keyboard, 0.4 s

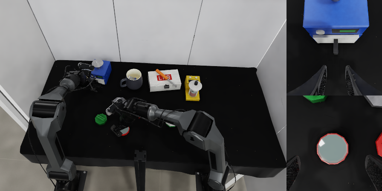R -87 894 473, -23 96 18, 65 1 76, 96. L -267 900 707, 10 86 49, 98 0 -20, 27. Camera 961, 0 81 58, 100 0 0

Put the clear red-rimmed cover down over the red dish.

L> x1
